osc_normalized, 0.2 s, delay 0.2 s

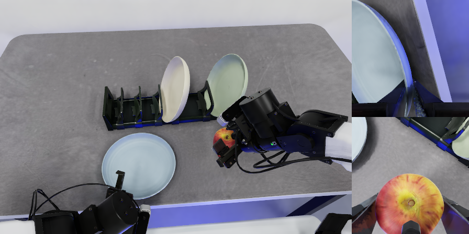R 248 -123 97, 45 34 -83, 60 -80 0, 66. L 157 131 22, 61 -23 -76, -71 28 -65, 7. Camera -41 25 607, 59 -5 -80, -8 -100 0

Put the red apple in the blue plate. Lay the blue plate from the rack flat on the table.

[0.000, 0.000, 0.000, 0.000, 0.000, 0.000, -0.29, -0.002, 0.002, -0.003, 0.006, -0.004, -0.001, 0.50]
